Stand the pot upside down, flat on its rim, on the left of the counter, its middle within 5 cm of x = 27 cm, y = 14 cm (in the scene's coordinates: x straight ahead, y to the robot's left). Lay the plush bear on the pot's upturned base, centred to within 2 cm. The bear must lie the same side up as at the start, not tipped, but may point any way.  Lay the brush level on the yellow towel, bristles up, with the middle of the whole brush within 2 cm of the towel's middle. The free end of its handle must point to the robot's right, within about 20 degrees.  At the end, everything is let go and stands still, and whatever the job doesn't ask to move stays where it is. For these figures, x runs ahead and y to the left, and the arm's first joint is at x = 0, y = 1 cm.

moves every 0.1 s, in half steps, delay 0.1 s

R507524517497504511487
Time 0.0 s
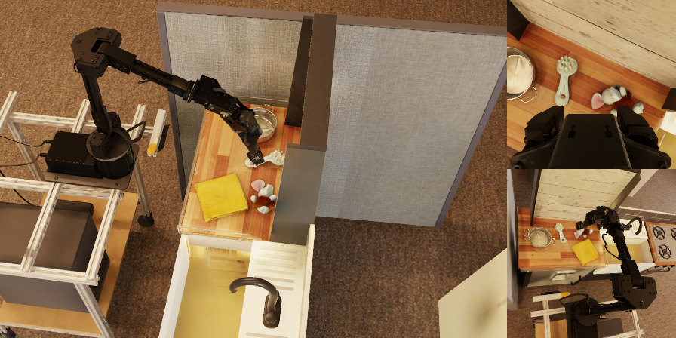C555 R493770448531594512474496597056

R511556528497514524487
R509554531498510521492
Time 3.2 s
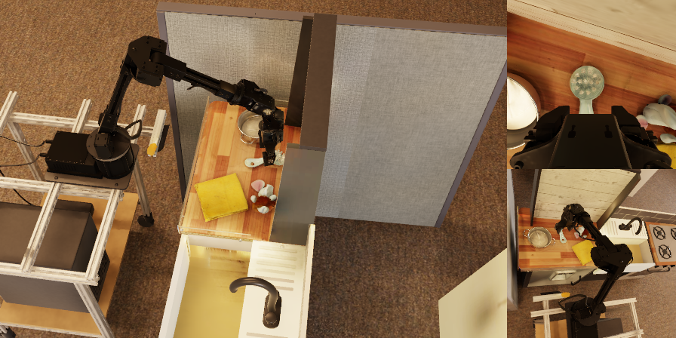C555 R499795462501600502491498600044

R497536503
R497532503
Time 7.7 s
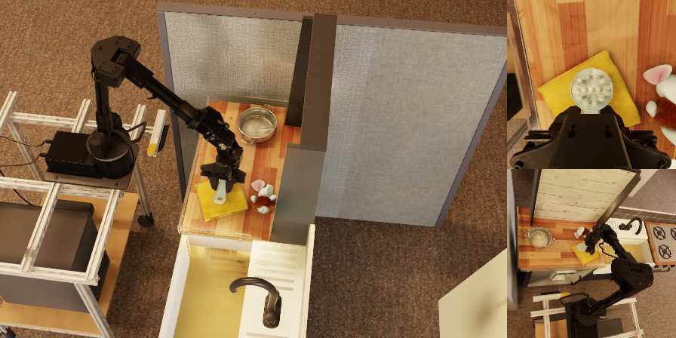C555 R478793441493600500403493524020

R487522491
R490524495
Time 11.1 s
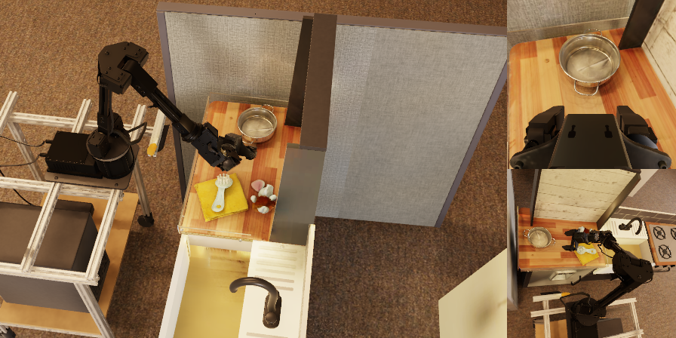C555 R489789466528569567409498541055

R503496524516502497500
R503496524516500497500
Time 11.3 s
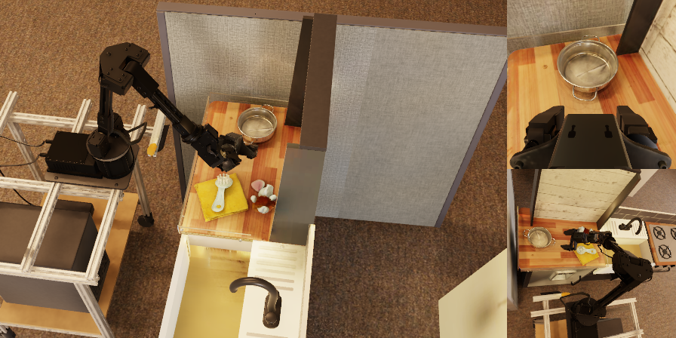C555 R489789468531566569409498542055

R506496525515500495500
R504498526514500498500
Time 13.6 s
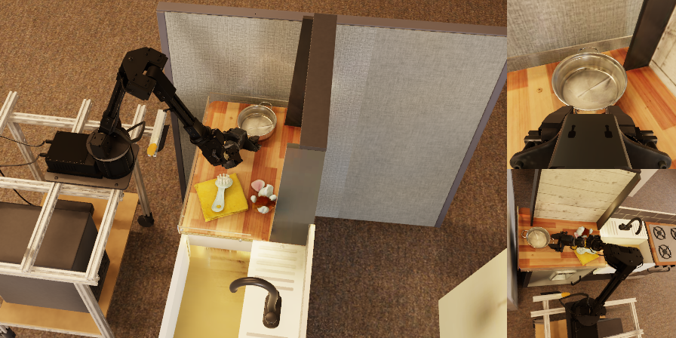C555 R492796479535555575411494546035

R503504497498502501465
R503502497498500501465
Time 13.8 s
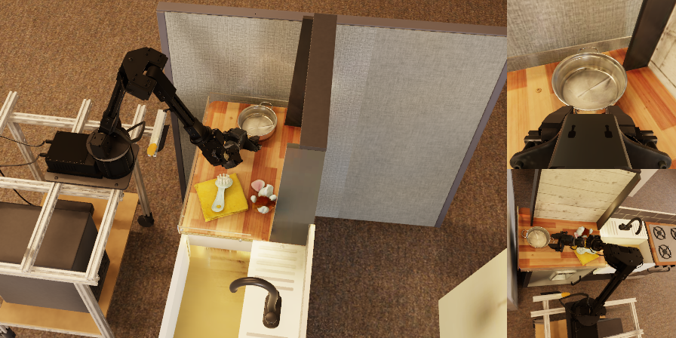C555 R492796479536555575412494546035

R501484498
R501464498
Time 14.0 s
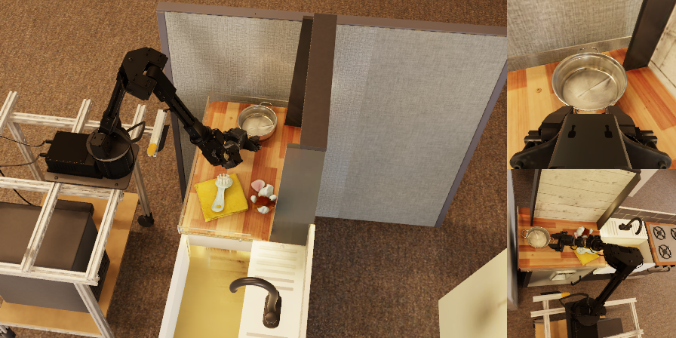C555 R492796479536555575412494547035

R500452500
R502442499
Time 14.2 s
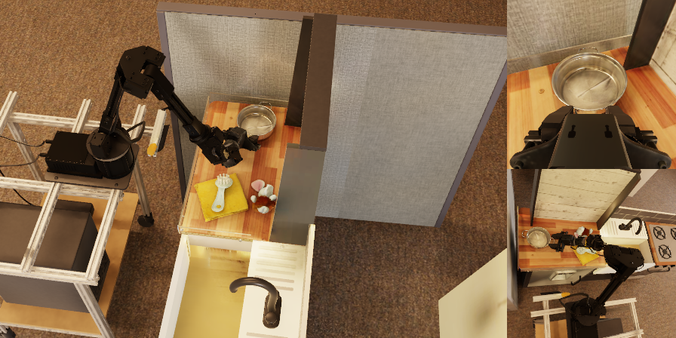C555 R492793479535557575412492547031

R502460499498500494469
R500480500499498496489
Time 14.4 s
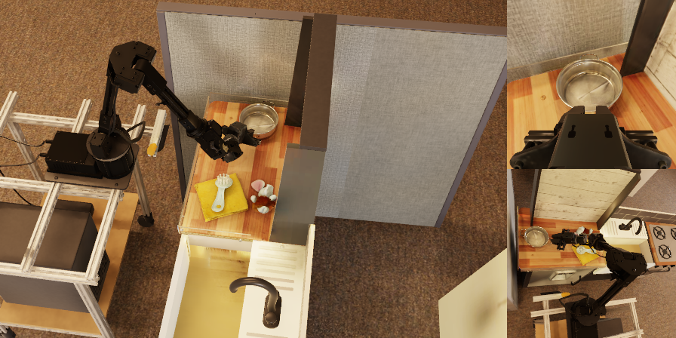C555 R492790478536557574412493548006

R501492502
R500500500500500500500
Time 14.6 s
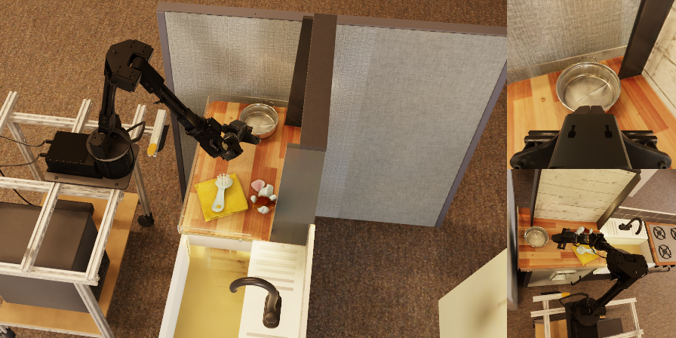C555 R492789478536557574412494548000

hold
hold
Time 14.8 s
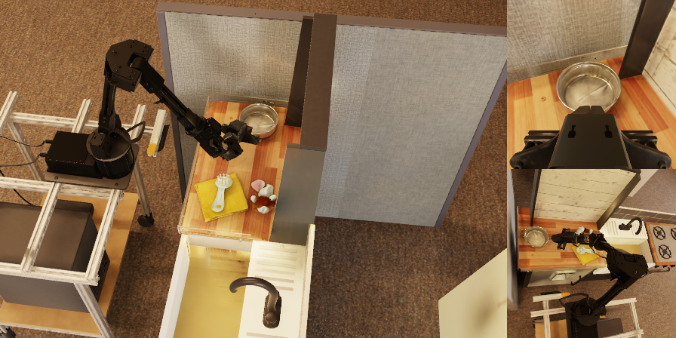C555 R492789478536557574412494548000

hold
R498500501500498500540
R498502499500498500540
R497504497502498499540
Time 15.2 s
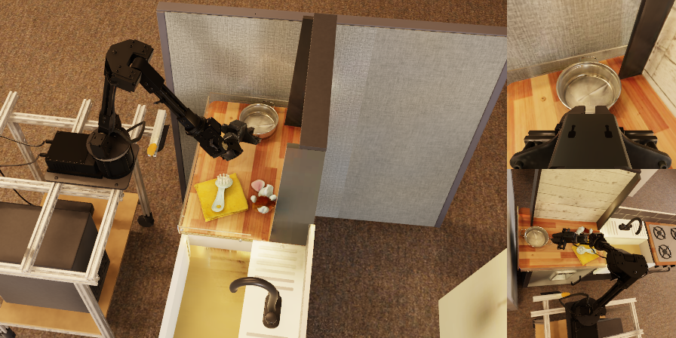C555 R492789478536557574412494548020

R499504496501498498521
R498504494501498498508
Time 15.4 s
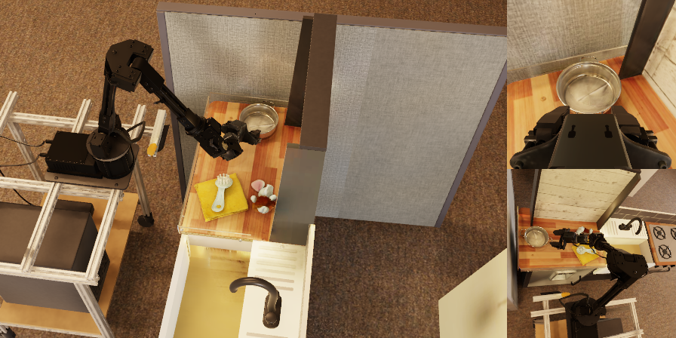C555 R492789478536557574412495547046

R497508497
R499518502
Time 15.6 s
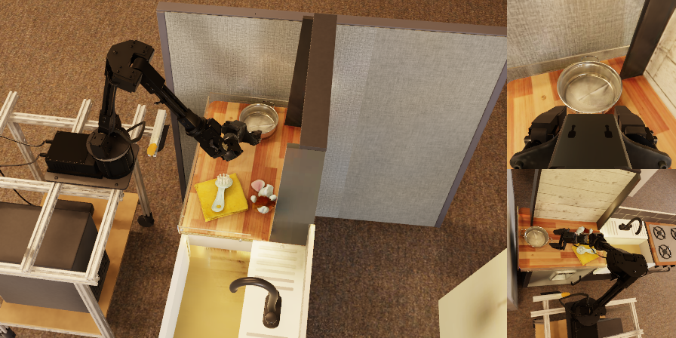C555 R492790479535557574411496546050

R502524508
R502518506
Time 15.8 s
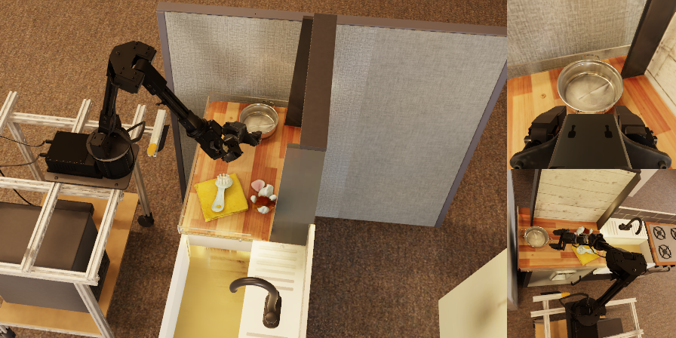C555 R492791479535557574411496545050

R502516506
R505514509
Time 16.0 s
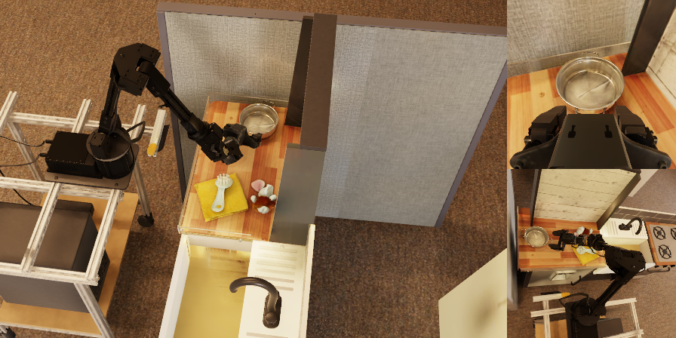C555 R492793479536556575411495546050

R504516511
R502512508
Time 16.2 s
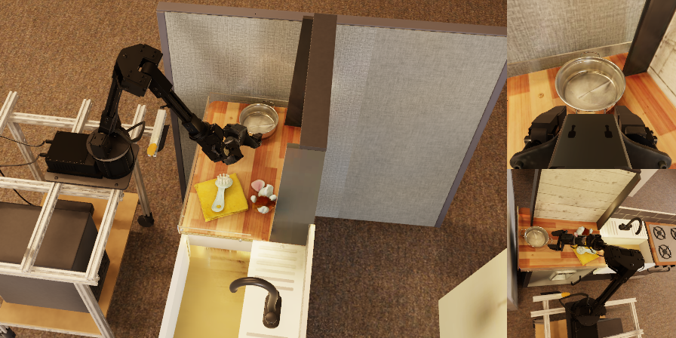C555 R492794480535556575411495546050

R504510507
R504512507
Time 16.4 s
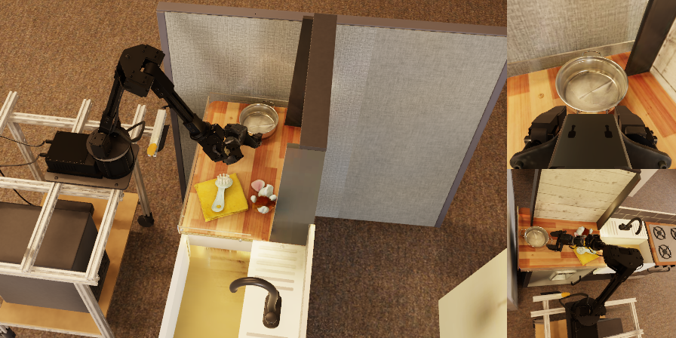C555 R492795481535556575411494546050

R505514509
R507510508
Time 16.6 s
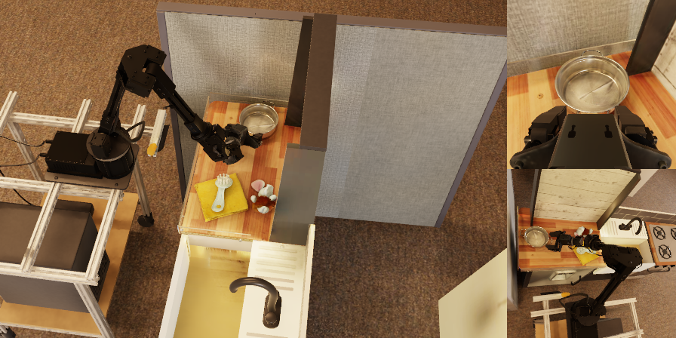C555 R493796482535556575411494546050

R506506505498498501491
R504502501498498499491
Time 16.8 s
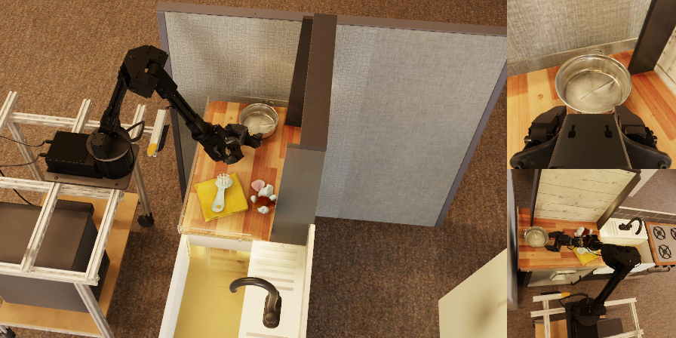C555 R493797482535556575411494546049

R504502499500500500494
hold
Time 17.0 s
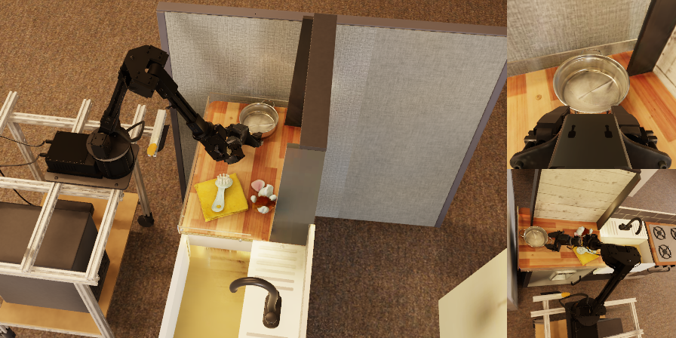C555 R493797482535556575411494546042

hold
hold
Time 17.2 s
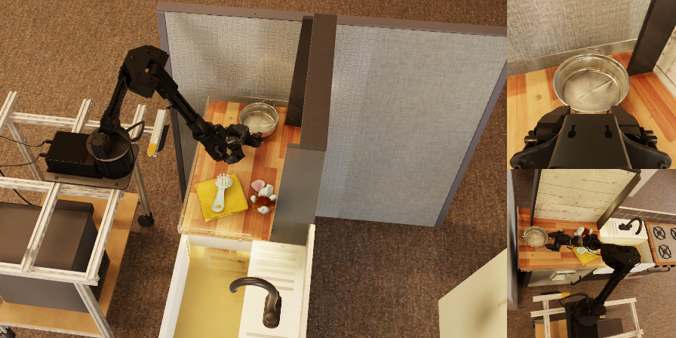C555 R493797482535556575411494546042

hold
hold
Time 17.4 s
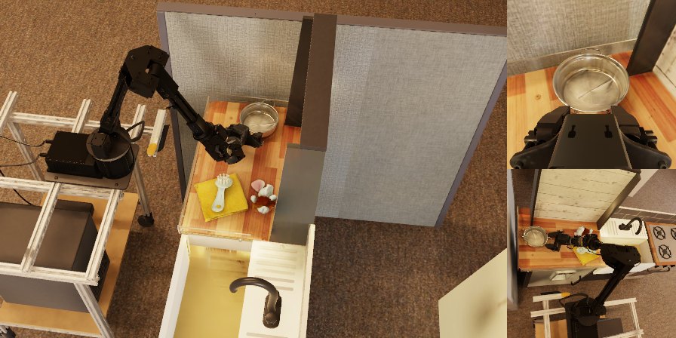C555 R493797482535556575411494546042

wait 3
R500500500498500501460
R498500501500500500460
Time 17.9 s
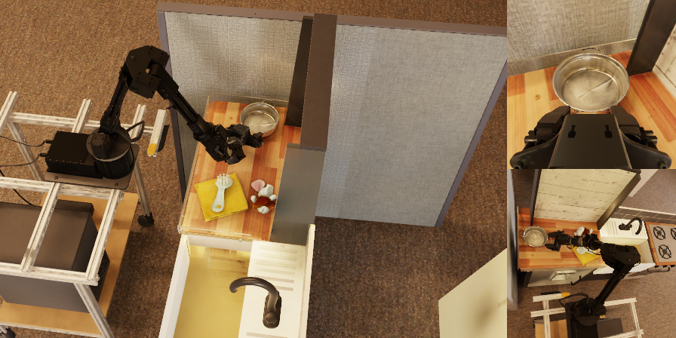C555 R494797482535556575411494546039

R498500501499500498465
R500500500500500500465
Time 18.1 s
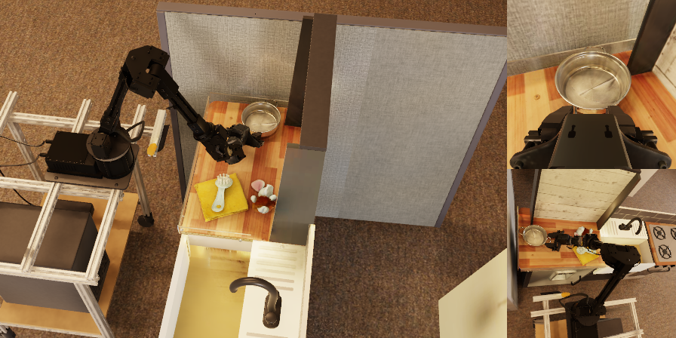C555 R494797482535556575411494546036

R498500501500500500465
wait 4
R500482500
R502462499
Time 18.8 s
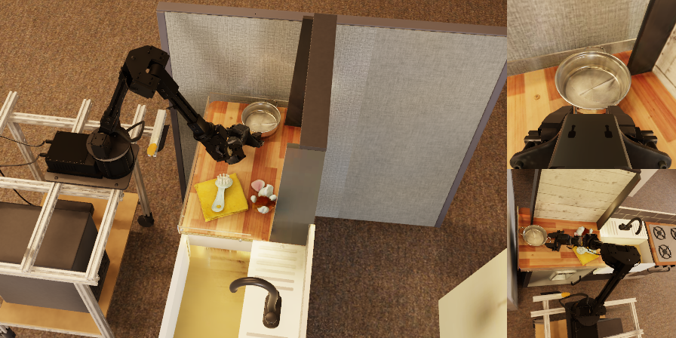C555 R494797482535556575411494546036

R500450500
R502442501
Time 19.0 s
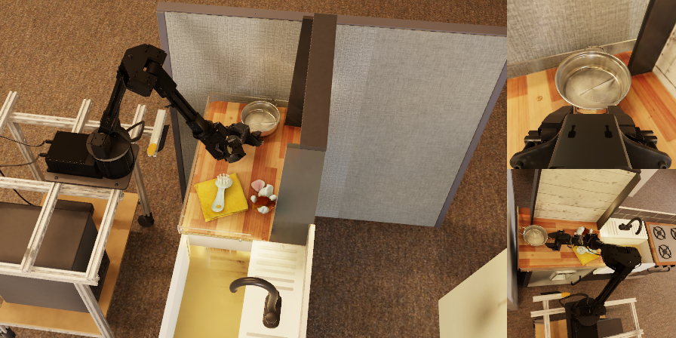C555 R493795482534557575411493546036

R502460501
R502478499
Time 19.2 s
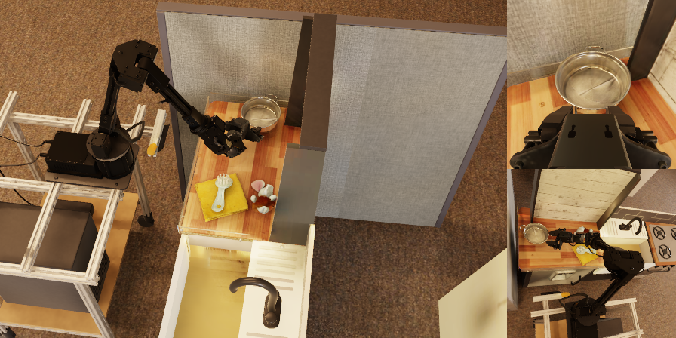C555 R493791482535557574412493546036

R501490502
R501490502
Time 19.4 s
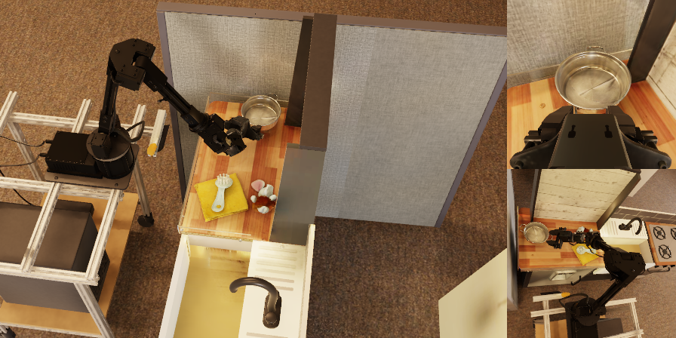C555 R493790482535557574412494546036

R501490502
R499490502
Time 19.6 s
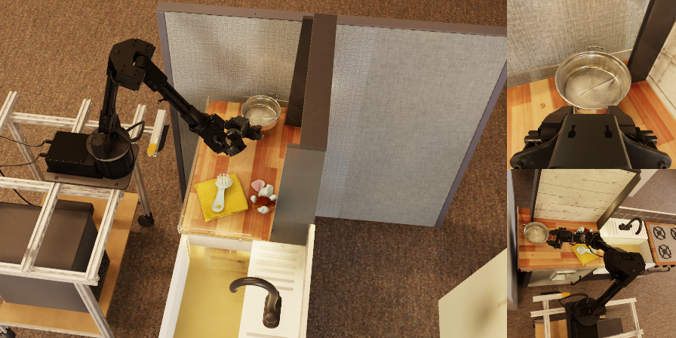C555 R493790482535557574412494546036

R499492502
R501494502
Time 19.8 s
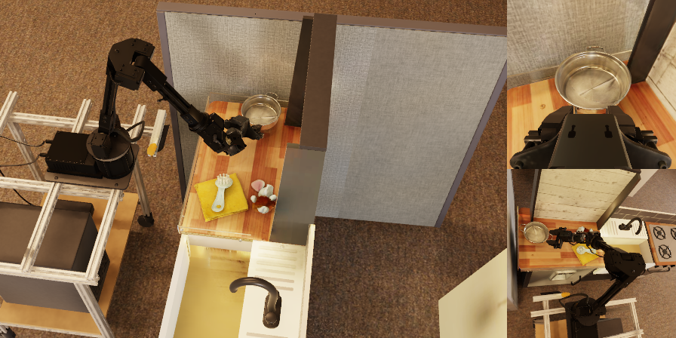C555 R493789482535557574412494546036

hold
hold
